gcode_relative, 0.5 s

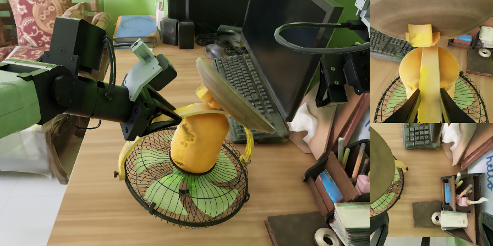R 277 -271 305, 45 2 -89, 1 -100 -2, 98. L 324 7 242, 30 -81 -50, -94 -34 -2, 21. Camera -53 -11 560, 74 -1 -67, -2 -100 -1

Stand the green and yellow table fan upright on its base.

T2 G91 G1 X8.3 Y-30.7 Z18.3 A16.5 B5.2 C1.3 S0.0
